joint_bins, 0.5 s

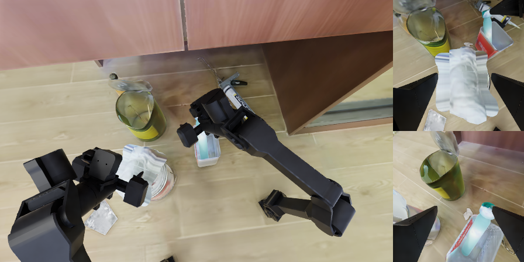R joints 18 84 83 -43 -4 11, 389 -88 277, 66 29 -69, 23 -96 -18, 86. L joints -2 92 114 -88 24 42, 324 150 328, 36 -42 -83, -76 -65 0, 85. Camera 164 14 828, 31 -16 -94, -47 -88 -1

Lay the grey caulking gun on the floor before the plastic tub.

98 151 160 100 113 133 255 128 128 128 128 128 128 255
